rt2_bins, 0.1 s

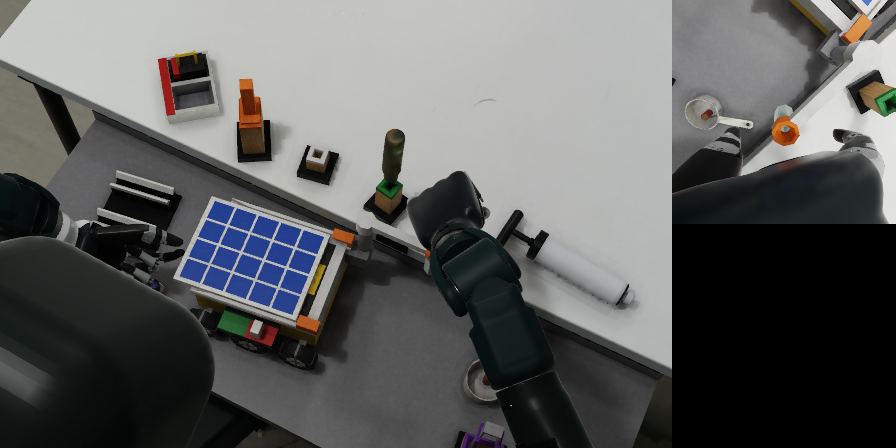R 514 -88 119, -1 5 -100, 68 73 3, 77, tips -22 81 171, -23 177 186, -35 84 132, -58 91 125, -76 101 110. L 387 218 40, 70 -71 -6, -7 2 -100, 23, tips 35 84 176, 43 145 193, 45 88 133, 67 94 123, 84 103 107. Camera 14 -225 1214, 38 21 -90, 49 -87 0

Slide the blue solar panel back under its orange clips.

0 128 128 128 128 128 128 33 128 128 128 128 128 128 128 128 128 128 128 128 128 128 128 130 128 130 129 127 127 180 128 128 128 128 128 128 128 128 128 128 128 128 128 128 128
